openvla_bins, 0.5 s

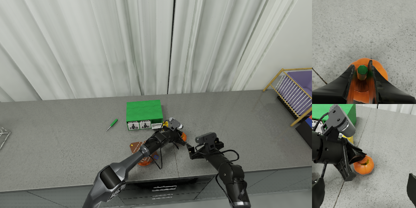R 193 175 715, -28 -25 93, 94 -27 21, 95. L 138 166 896, 57 -1 82, 70 52 -48, 11. Camera 854, 0 -66 -75

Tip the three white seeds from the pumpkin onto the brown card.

122 129 117 128 121 122 246 130 130 132 128 129 128 0
